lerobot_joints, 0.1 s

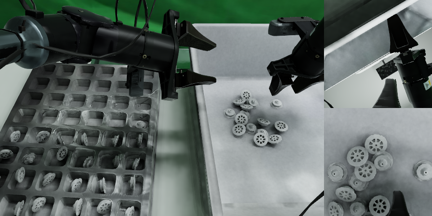R joints 7 120 -103 8 64 -9, 469 -221 85, 17 14 -98, 24 -97 -9, 48. L joints -23 114 -85 -80 48 -41, 415 -38 191, 22 -89 -39, 86 -1 51, 54. Camera 29 33 509, 66 1 -75, 2 -100 1
{"right_j1.pos": 6.8, "right_j2.pos": 120.4, "right_j3.pos": -102.6, "right_j4.pos": 8.4, "right_j5.pos": 64.5, "right_j6.pos": -9.2, "right_grip.pos": 48, "left_j1.pos": -22.6, "left_j2.pos": 114.2, "left_j3.pos": -85.2, "left_j4.pos": -80.4, "left_j5.pos": 48.0, "left_j6.pos": -40.9, "left_grip.pos": 55}

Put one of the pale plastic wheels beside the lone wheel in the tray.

{"right_j1.pos": 7.5, "right_j2.pos": 123.2, "right_j3.pos": -105.3, "right_j4.pos": 5.1, "right_j5.pos": 65.4, "right_j6.pos": -7.4, "right_grip.pos": 49, "left_j1.pos": -22.6, "left_j2.pos": 114.2, "left_j3.pos": -85.2, "left_j4.pos": -80.4, "left_j5.pos": 48.0, "left_j6.pos": -40.9, "left_grip.pos": 54}
